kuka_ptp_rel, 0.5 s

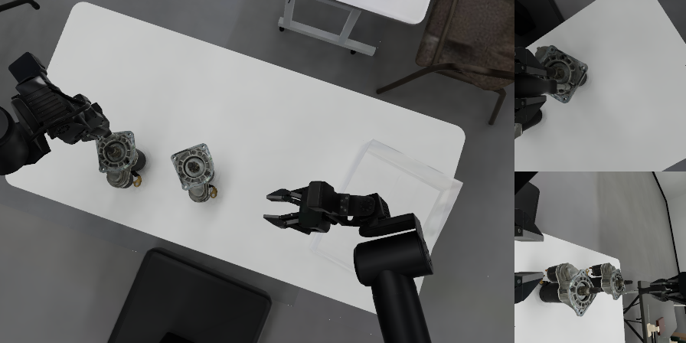R joints -69 -51 80 -84 -52 10 73, 452 -121 285, -26 82 -50, 96 21 -17, 34. L joints -127 52 -138 -105 -160 -11 66, 472 286 299, 3 1 -100, 87 -49 2, 23. Camera 430 -98 1156, 9 4 -99, 36 -93 0

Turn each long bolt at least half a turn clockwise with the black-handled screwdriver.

R: GRIP(35.0)
L: PTP_REL {A1 1.60, A2 -0.56, A3 -0.09, A4 7.68, A5 -8.78, A6 25.85, A7 0.28}
L: GRIP(0.0)
